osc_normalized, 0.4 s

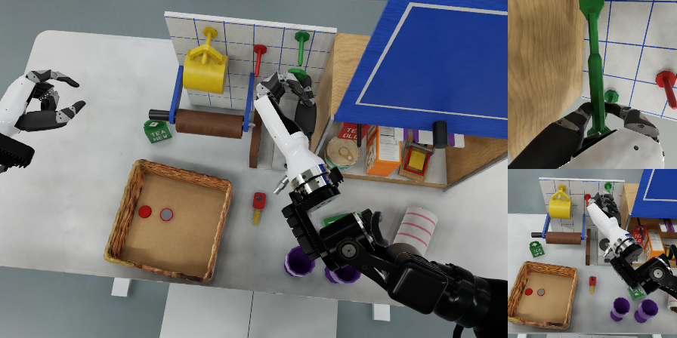R 512 -42 246, 95 -30 1, 30 95 -7, 7, tips -3 153 190, -4 164 211, -19 118 166, -41 124 160, -62 131 156. L 469 336 171, 53 -77 -35, 83 42 36, 24, tips 13 121 201, 14 165 216, 27 115 170, 49 119 164, 70 124 158. Camera 176 0 757, 32 3 -95, 13 -99 1

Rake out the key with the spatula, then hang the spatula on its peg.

[0.011, -0.007, -0.010, -0.010, 0.177, -0.025, 1.00, 0.000, 0.000, 0.000, 0.000, 0.000, 0.000, 0.000, 0.000, 0.000, 0.000, 0.000, 0.000, 0.000, 0.000, 0.000, 0.000, 0.000, 0.000, 0.000, 0.000, 0.000, 0.39, 0.000, 0.000, 0.000, 0.000, 0.000, 0.000, 0.000, 0.000, 0.000, 0.000, 0.000, 0.000, 0.000, 0.000, 0.000]
